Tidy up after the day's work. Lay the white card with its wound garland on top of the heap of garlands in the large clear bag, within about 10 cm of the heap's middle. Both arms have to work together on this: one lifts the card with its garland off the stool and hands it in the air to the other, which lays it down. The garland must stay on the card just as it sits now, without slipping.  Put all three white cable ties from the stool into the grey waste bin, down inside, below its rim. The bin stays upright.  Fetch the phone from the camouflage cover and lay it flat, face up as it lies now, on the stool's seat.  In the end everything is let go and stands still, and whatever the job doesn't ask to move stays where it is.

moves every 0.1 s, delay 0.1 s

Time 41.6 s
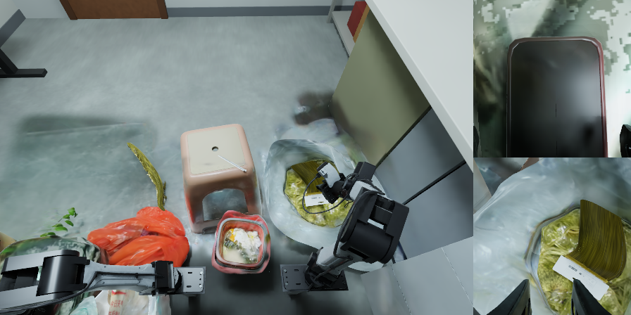C557 R584714360469577556575484564031 L336733257453588505505497600098

R480462513501501499500 L505505504
R473457514501500498500 L502502503
R482460515503501497500
R482460515503502498500
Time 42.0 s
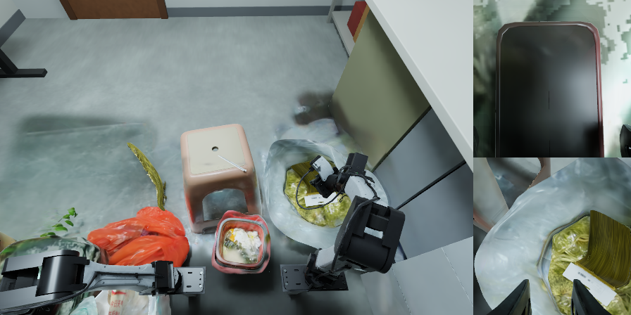C557 R575707360466579551574488566031 L337735258453588507505495600098

R478460513501502499500
R472456513501501499500
R480459514503501498500
R480460513503502499500
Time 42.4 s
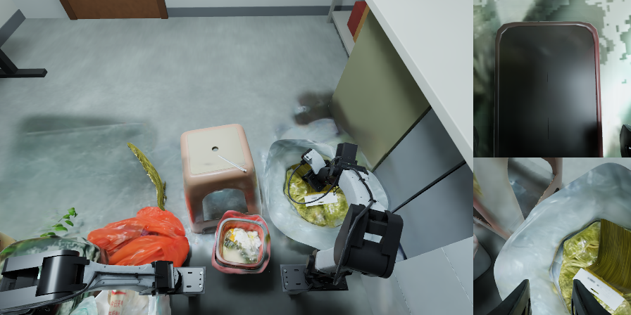C557 R566700361464581546573493568031 L337735258453588507505495600098

R476460511502502499500
R470455512502501500500
R478460512504501499500
R476464513504501499500
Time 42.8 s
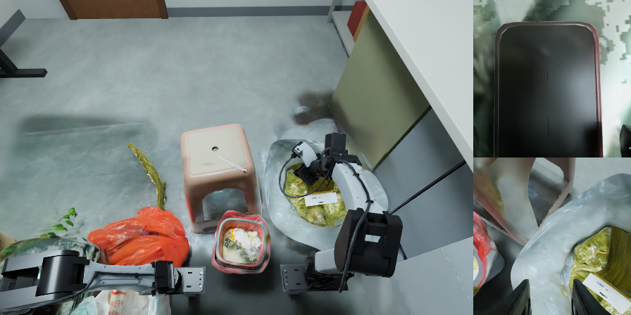C557 R557693362462583542571497570031 L337735258453588507505495600098

R470469511502500499500
R463468512502499500500
R461476513501499500500
R460485513500499500500
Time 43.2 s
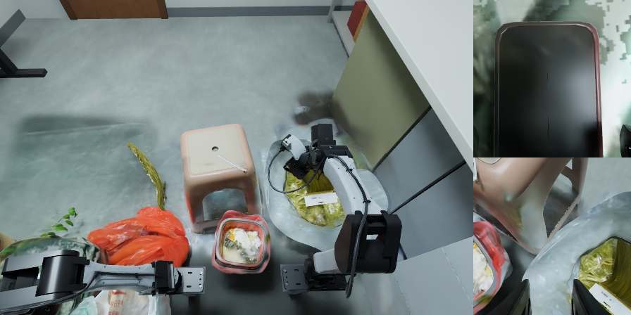C557 R545687364460583539568498573031 L337735258453588507505495600098

R459490512500499499500
R471490510
R470488512502500499500
R467487515503500499500
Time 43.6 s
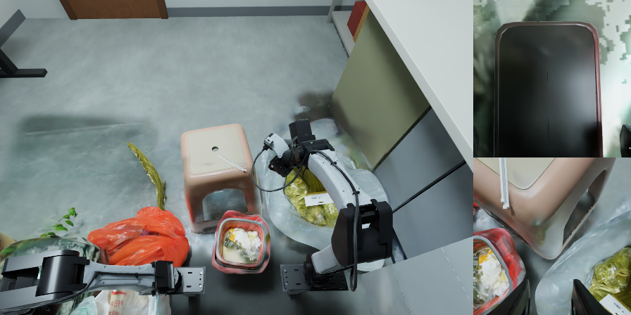C557 R534688364460585533565501576031 L337735258453588507505495600098

R458488516503498500500
R468489513503499500500
R471488513504500500500
R473486514504500500500
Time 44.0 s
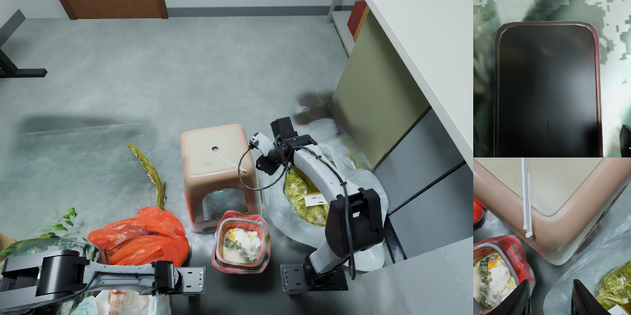C557 R523690365459587529561503579031 L337735258453588507505495600098

R471486514504499501500
R474486513504499501500
R479487511504500501500
R483486510505500500500
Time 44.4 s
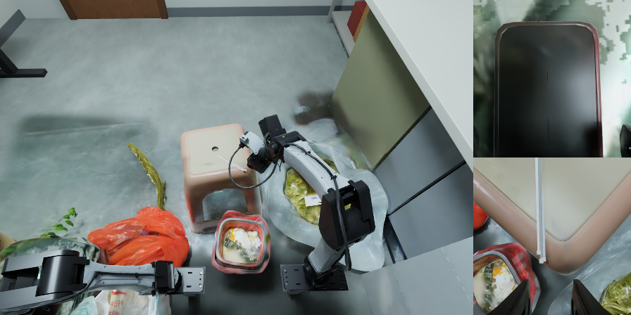C557 R515690366458587526559504581031 L337735258453588507505495600098

R485486510505501500500
R486486510505501500500
R486486510504501501500
R487486509504500501500
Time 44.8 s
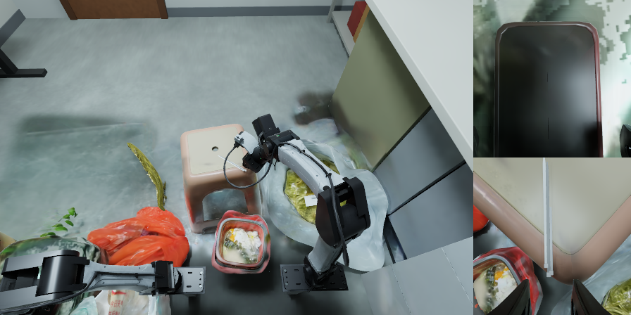C557 R512691367458587526558503581031 L337735258453588507505495600098

R487486509504500501500
R488486507504500501500
R490487506504500501500
R493487506504501500500
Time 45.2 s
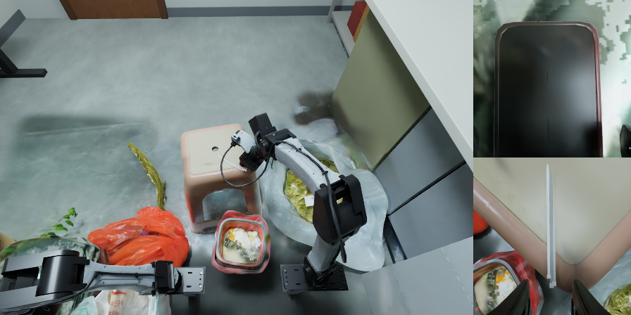C557 R509691368458587526558504582031 L337735258453588507505495600098

R494486506504501500500
R494486506504501500500
R495486506504501501500
R495487506504501501500
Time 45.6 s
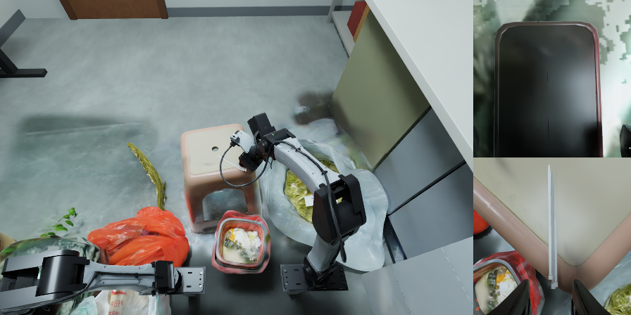C557 R509690368458587526558503582031 L337735258453588507505495600098

R496489505504501501500
R498492503
R499494502
R499494503
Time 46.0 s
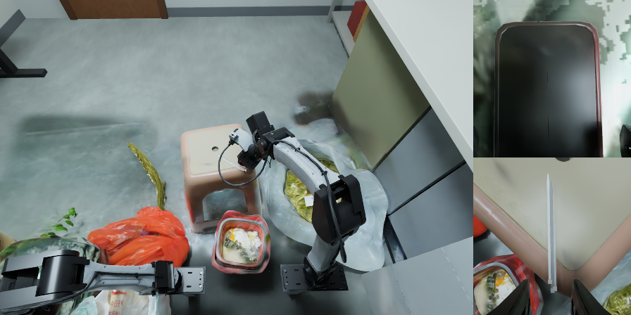C557 R508689369458587528558502581031 L337735258453588507505495600098

R499494502
R499495502
R500497500
R500497500
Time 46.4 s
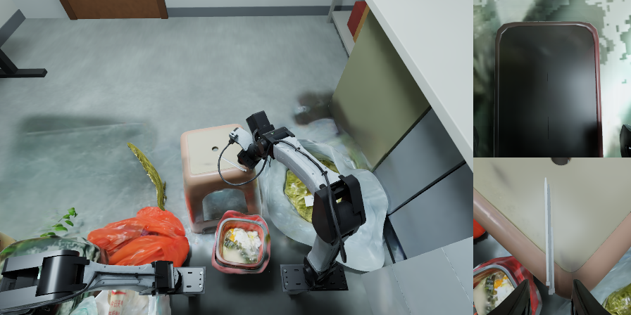C557 R508688369458586529559502581031 L337735258453588507505495600098

R500498499
R500498499
R500498499
R500498499
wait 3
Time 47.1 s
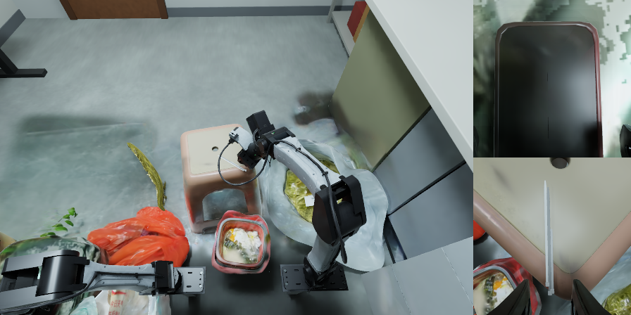C557 R508687369458586529559501581031 L337735258453588507505495600098

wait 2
R500506499498499497500
R501512499496499495500
R501523499492499490495 L500502501500500499500
R501532500490499487495 L501503501
R501536502490498487500 L500503500
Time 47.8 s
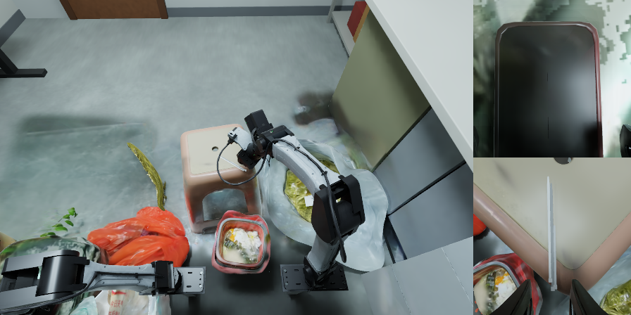C557 R507689368462589525558501581026 L337735258453588507505495600098

R503535501492499488500 L501506500
R503529503494499490500 L501508500
R503526502494498491500 L501509500
R503524501495498492500 L502509500
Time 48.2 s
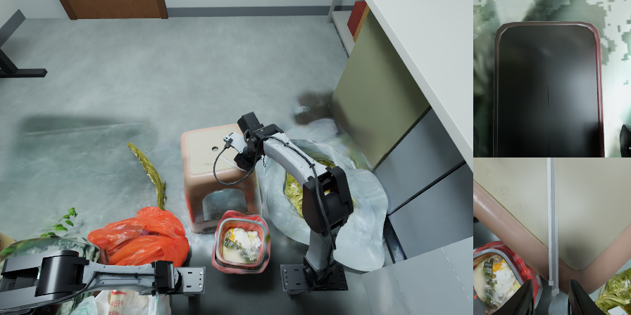C557 R507695368470593519558502582026 L337736258453588507505495600098

R503523501496499494500 L502510500
R502522500496499496500 L502510500
R502523500496499496500 L502511500
R502524499496499496500 L502510500
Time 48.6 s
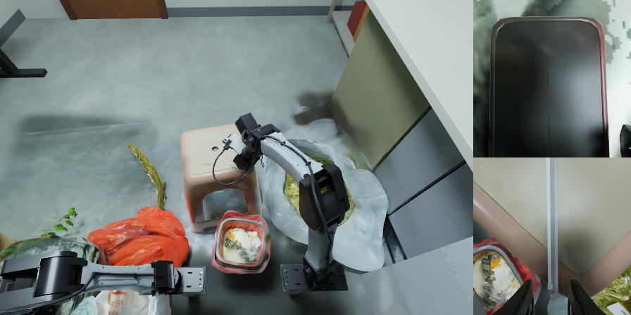C557 R508697368472594518558501582026 L337738258453588507505495600098

R502525499496499497500 L502510499
R503526498496499497500 L502509499
R504526496495499496500 L502507500
R505526494494499496500 L502505500
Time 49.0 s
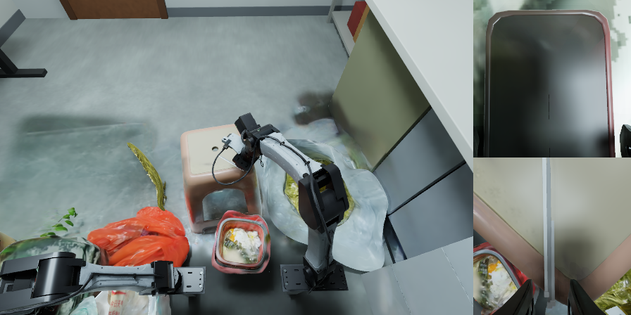C557 R507698370472594520558500582026 L337740258453588507505495600098

R505525495494499496500 L501504500
R505525494494499496500 L501503500
R505525495494499496500 L501503500
R505521495495499496500 L501503500
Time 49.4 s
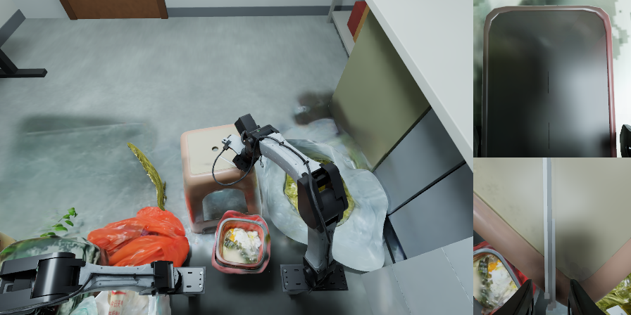C557 R507701369473595517557501582026 L337740258454588507505495600098

R503512497498499498500
R502503499
hold
hold
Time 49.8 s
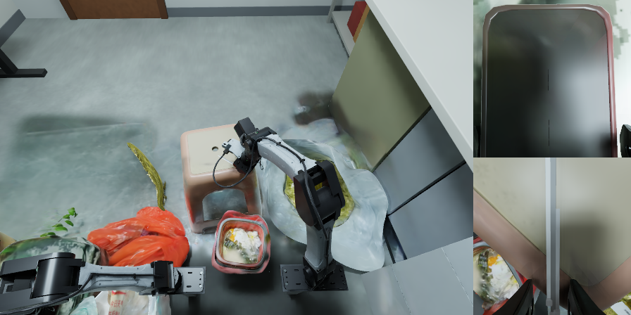C557 R508704368475596515557502582026 L337740258454588507505495600098

R501501500500500500481 L500501500500500499472
R501500500500500500481 L500501500500500499472
R501500499500500500492 L500501498499500499487
R500499500 L500500498499500499489
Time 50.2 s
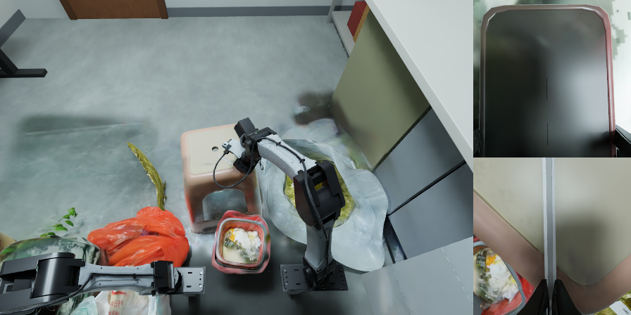C557 R508704368476596516557501582006 L337741259454588508506494600082

R500498500 L500500498499500499489
R500498500 L500499499499500499489
R500493499 L500495499
R500487498 L499490498
R500475491 L498477498
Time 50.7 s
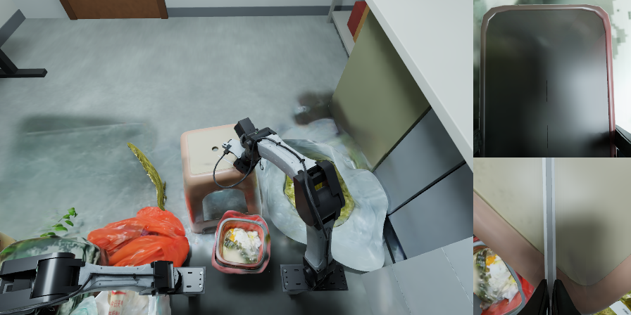C557 R508704368476596516557501582006 L337740259455589508505494600082

R499462485 L498463499
R497459488503500502500 L497455499
R493459496506500503500 L493451499499500506490
R494465501507501503500 L485448499499501509490
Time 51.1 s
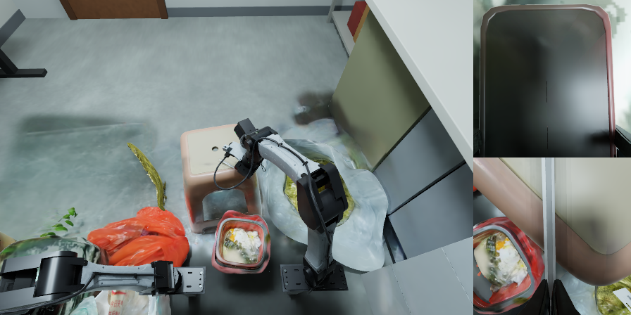C557 R510700362478597511555503583005 L342738258464593507504494600082

R495471501505502503500 L480446499500501512490
R495474500505502503500 L475444499500501514490
R495474501505502503500 L474446500500501514490
R495475502505502503500 L476449501500501513490
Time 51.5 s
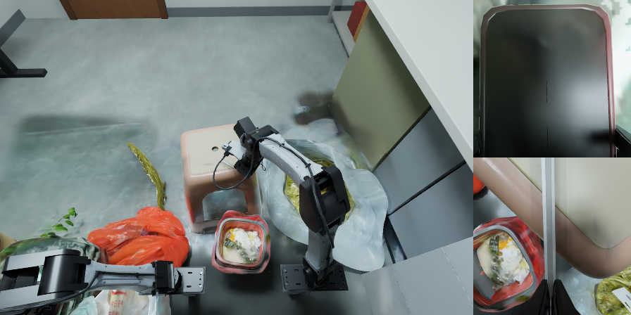C557 R509698361477597511555503583005 L343734258465593506503494600082

R496477503505502503500 L478451501500501513490
R496478504505502503500 L478450500501501513490
R496478504505502503500 L478449501501502513490
R496478503505501503500 L477448501501502513490
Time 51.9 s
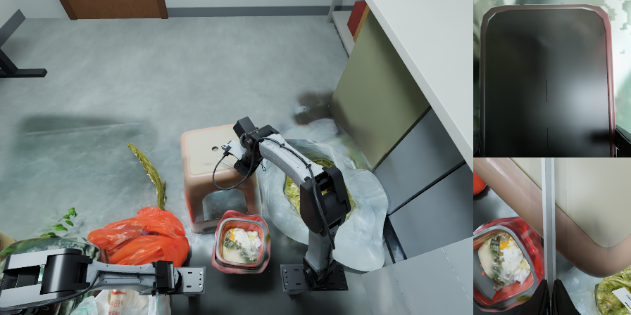C557 R509697361477597512556503583005 L343732258465594506503495600082

R497480503504501502500 L477451502501502514490
R498488502503501502500 L478454502501502514490
R499496501 L479457502501502513490
L479459502501502513490
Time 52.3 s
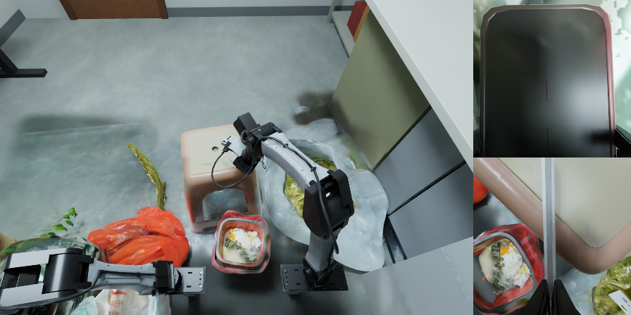C557 R508691362475595516557501582005 L342730258465593506503495600082

R500503500 L479459503501502513490
R500503500 L479459503501502513490
R500503500 L481462503501502512490
R500503500 L486471503501502509490
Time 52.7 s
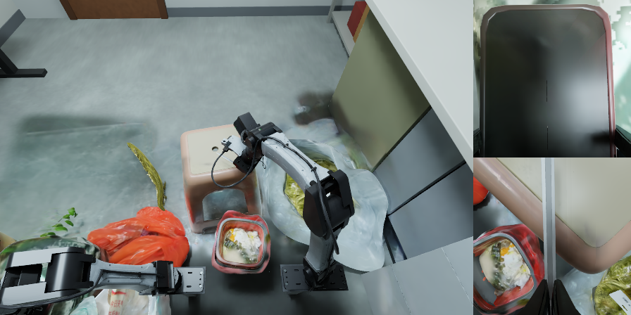C557 R508691362475595516557501582005 L339723258459591506504496600082

R500503500 L493485502501501505490
R500503499 L498498502
R500503499 L501503501
R501503499 L501503501
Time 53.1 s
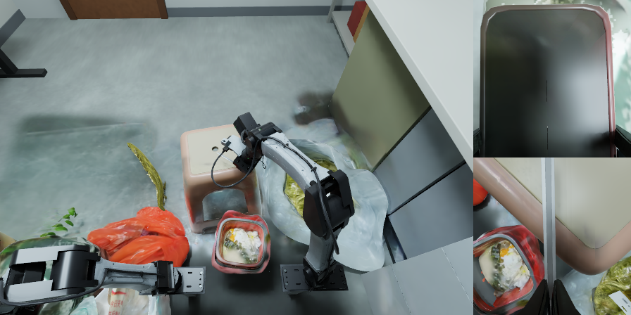C557 R508691362474595516557501582005 L337719258454589507505495600082

R501503499 L502503500
R501503499 L502503500
R501503499 L502503500
R501502499 L502503500
L502503500
L502503500
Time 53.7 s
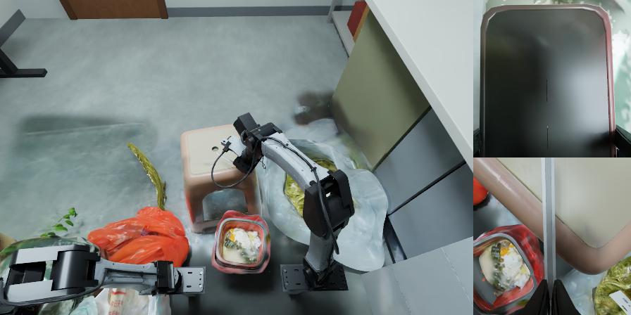C557 R508692362475595516557501582005 L337719258454589507505495600082

L502503500
L502503500
L502503500
L502503500
L502503500
L502503500
L502503500
R501502492499501499500 L507499505500502499490
R502502484499502499500 L513496510500503499490
R503502471499505498500 L522489518500506500490
R502496464500507499500 L526479526500508501490
R502494462500508499500 L526473529499510502490
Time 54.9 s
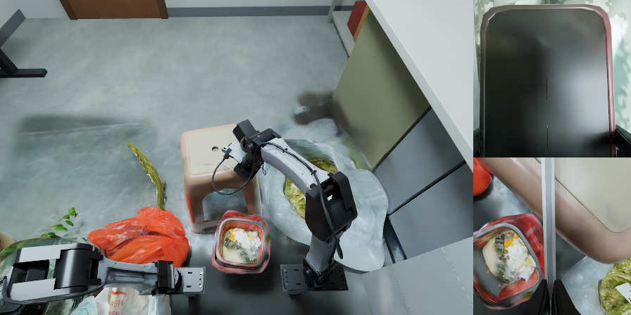C557 R510695353478597513558502581005 L343719262456590508508495600082

R503496463500509499500 L527474530500511502490
R505500462500510499500 L529478530500511502490
R505502460499511499500 L532480531500511501490
R504500472500510499500 L524485525501508500490
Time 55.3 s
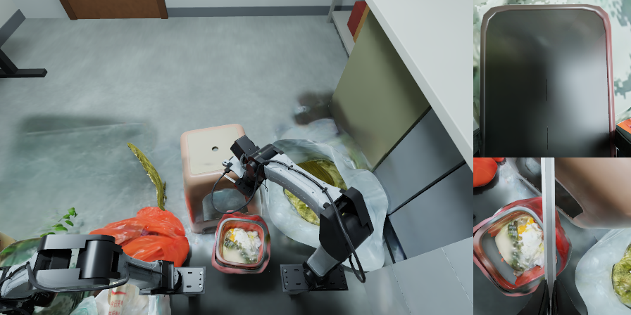C557 R512696339481597512563502578005 L352711271456589511518496598082

R503505477500509499500 L523484525501508500490
R504513476500509499500 L526485526501509500490
R505518470499509498500 L532483530500510500490
R503512478500508499500 L523485524500509501490
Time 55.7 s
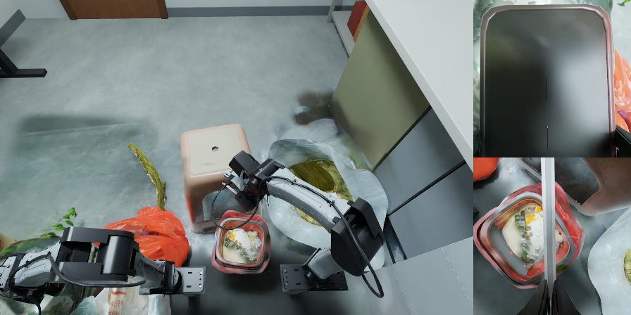C557 R513700329484598512567502574005 L360706279457589515526496596082

R502516483500507500500 L523487523500509501490
R502524484501507500500 L528490525500510500490
R504532479499507498500 L535490530500512499490
R504523484499506498500 L525490523500509500490
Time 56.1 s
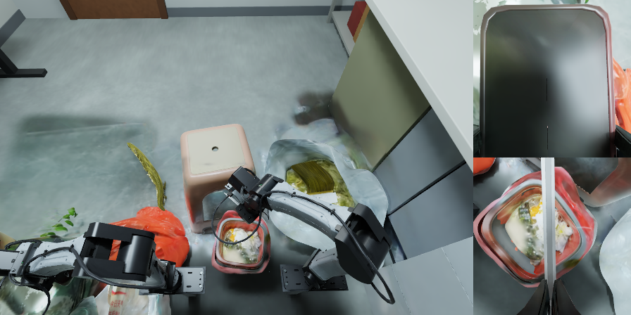C557 R514708322486598512570501571005 L368702287458589519536497593082

R504522486500506499500 L524492523500509500490
R502526485501506500500 L529494525500510499490
R504533479500506499500 L536495529500512498490
R504524484500505498500 L526495521500509499490
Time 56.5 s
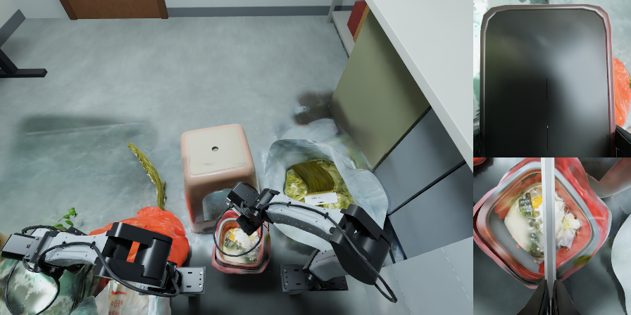C557 R515718316486598512573501569005 L376698295460588524546497589082

R504525486499506498500 L525495521500509500490
R502529486500506499500 L529496523499510499490
R505538481499506497500 L535496528499511498490
R507531484498505496500 L525496519499507499490
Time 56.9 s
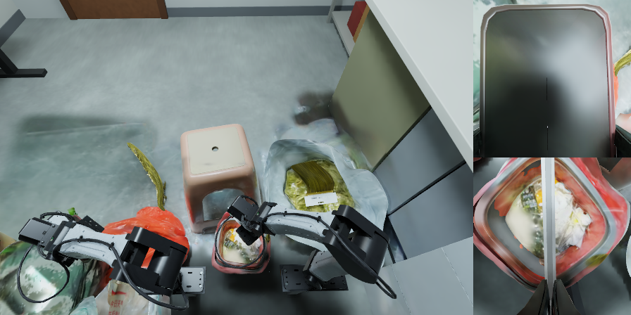C557 R515727311486598513575502567005 L385695304462588530558497581082

R507531489498505496500 L525497518499506499490
R503534492500505498500 L528497519498507498490
R505541490499504497500 L534496524498509498490
R508532490498504496500 L524497517499505499490
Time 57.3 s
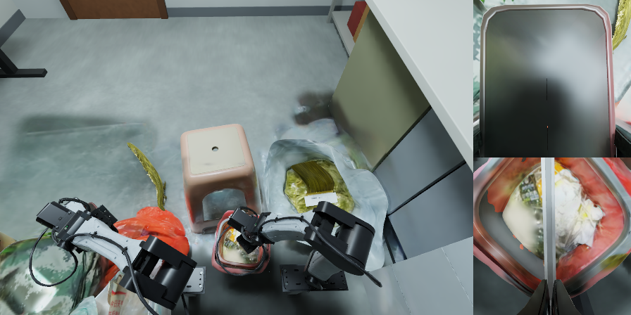C557 R515738308486598513576502565005 L394693312467588534568498573082

R508532494499503496500 L523496516499504500490
R503535499500502498500 L526497518498505499490
R505543498499502497500 L532496523498508499490
R509533496499502495500 L522497516498504499490
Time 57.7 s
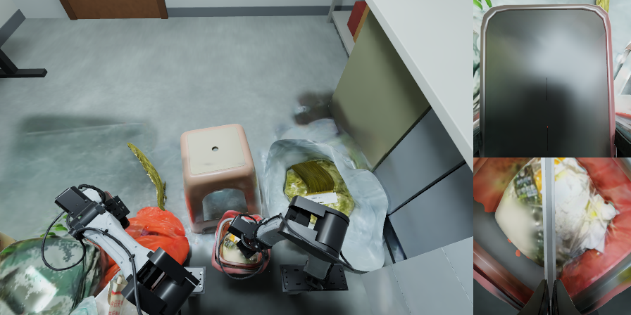C557 R515750307486598513577502563005 L404692321471588538576498565082

R508529497499502496500 L521494516498504500490
R504528499 L523491519498505500490
R504532499 L527487525499507501490
R507525497499501496500 L516485521501503502490
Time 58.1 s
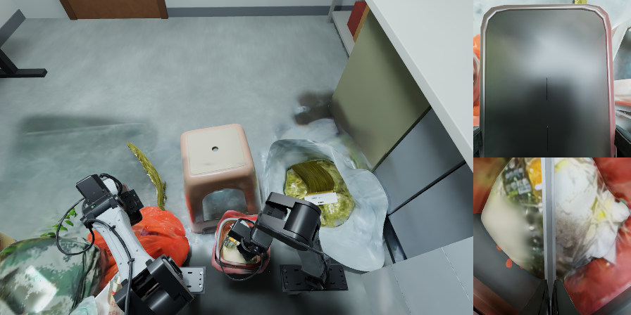C557 R516759307487598513578502563005 L414692327477589538584498555082

R506521498499501497500 L515484522501503502490
R502519501 L518485524500504502490
R502521500 L524484529500507502490
R502516500 L517487523500504502490
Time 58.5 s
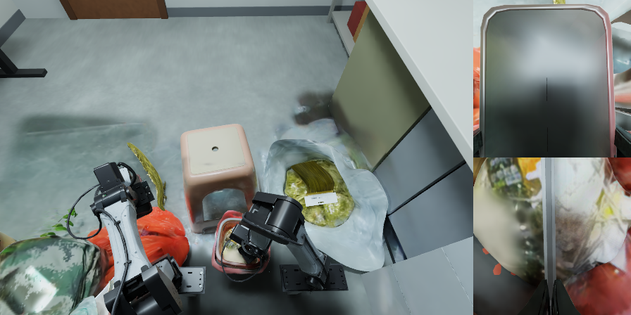C557 R517766306489599512578501563006 L422689335481589542589498545082

R500512502 L516490522500502502490
R496509504 L519492525499502502490
R496510504 L525493531500504502490
R496508504 L516492524
